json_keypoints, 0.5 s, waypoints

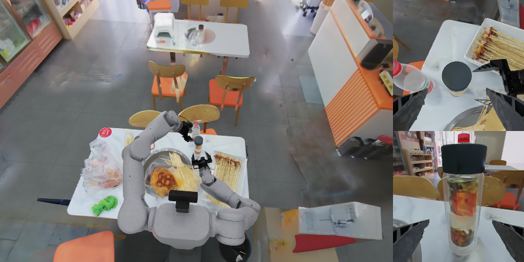R 540 -51 107, 94 25 -23, 26 -97 -1, 82. L 587 9 253, 15 -56 -82, -97 -26 0, 79. Camera -169 -43 1407, 57 2 -82, 7 -100 3
{"right": {"points": [427.3, -81.5, 134.4, 527.2, -2.1, 107.6, 553.3, -100.8, 106.9]}, "left": {"points": [569.2, 75.5, 351.3, 539.3, -4.2, 253.1, 635.2, 21.9, 253.1]}}

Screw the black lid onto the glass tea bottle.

{"done": true}
